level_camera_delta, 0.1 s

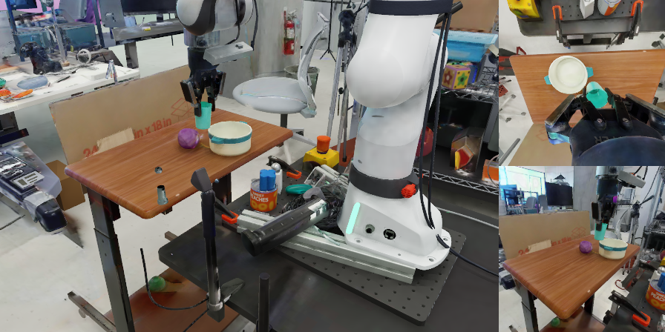R -117 375 1015, -1 100 1, -63 0 -77, 48. Camera 509, 0 47 88, 100 0 0

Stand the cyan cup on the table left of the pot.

R487505451499503498460
